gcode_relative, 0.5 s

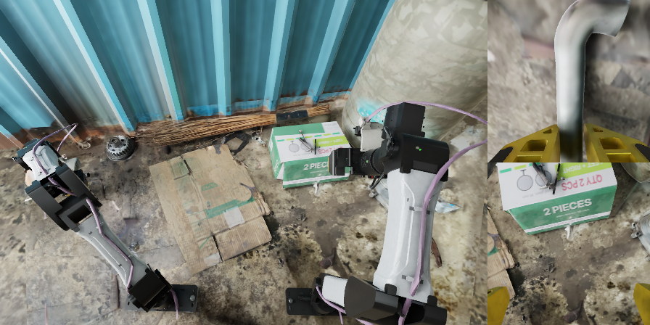R 276 -276 320, 50 -1 -87, 0 -100 1, 94. L 329 587 24, 4 1 -100, 40 -92 1, 17. Camera -92 15 855, 57 -1 -82, 2 -100 3

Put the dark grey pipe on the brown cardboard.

T2 G91 G1 X0.5 Y0.5 Z46.6 A0.3 B-0.3 C0.0 S0.0
